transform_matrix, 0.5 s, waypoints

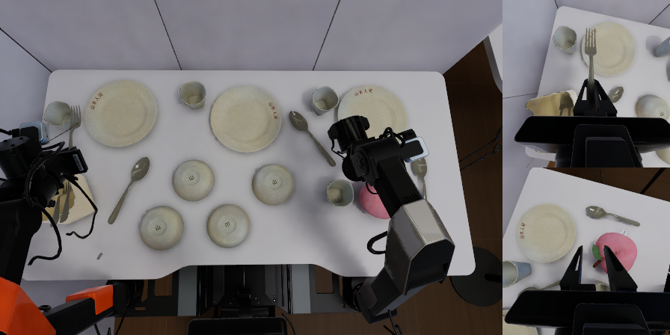R 334 -347 139, 22 -67 -71, -95 -31 0, 34. L 349 400 155, 66 13 -74, 20 -98 0, 12. Camera 152 -2 850, 23 -2 -97, 1 -100 2
right matrix: 0.217 -0.951 0.219 0.334 -0.674 -0.308 -0.671 -0.347 0.706 -0.002 -0.708 0.139; gripper: 0.034
left matrix: 0.726 0.195 0.659 0.349 0.147 -0.981 0.128 0.400 0.671 0.004 -0.741 0.155; gripper: 0.012

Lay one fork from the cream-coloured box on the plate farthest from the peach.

right matrix: 0.216 -0.951 0.220 0.334 -0.674 -0.308 -0.671 -0.347 0.707 -0.004 -0.708 0.139
left matrix: 0.688 0.052 0.723 0.422 0.039 -0.999 0.034 0.378 0.724 0.005 -0.690 0.089; gripper: 0.000
